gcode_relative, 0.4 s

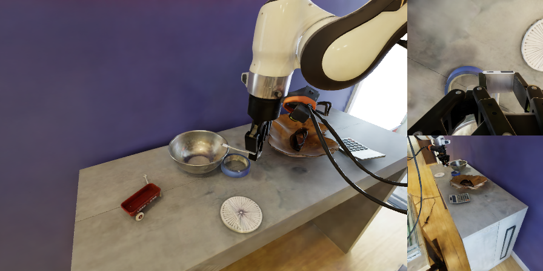R 449 437 120, 1 0 -100, -44 90 0, 37. Camera 153 773 446, 73 -43 -54, -51 -86 -1

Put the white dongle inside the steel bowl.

G91 G1 X51.2 Y20.3 Z-0.4 A0.1 B-0.2 C5.0 S0.2
